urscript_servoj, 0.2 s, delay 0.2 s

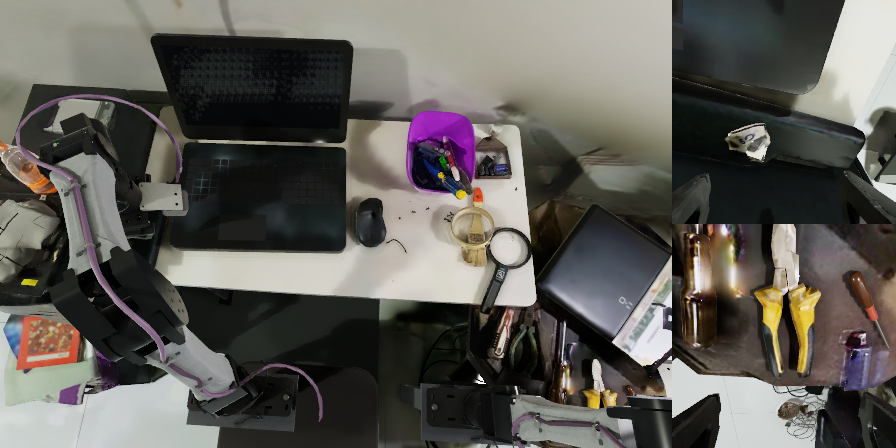R joints -88 104 65 -51 0 -87, 12 -541 150, 0 1 -100, -1 -100 -1, 72. L joints 32 111 98 -77 -3 107, 307 435 251, -3 5 -100, -96 -27 2, 65. Camera 56 58 1003, 33 1 -94, 6 -100 1
servoj([-1.5356, 1.8229, 1.1388, -0.8952, -0.0027, -1.5252]) # right
rq_move(51) # right
servoj([0.5602, 1.9437, 1.7150, -1.3385, -0.0606, 1.8608]) # left
rq_move(69) # left

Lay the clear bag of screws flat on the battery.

rq_move(50) # right
servoj([0.5593, 1.9306, 1.7215, -1.3540, -0.0560, 1.8578]) # left
rq_move(67) # left
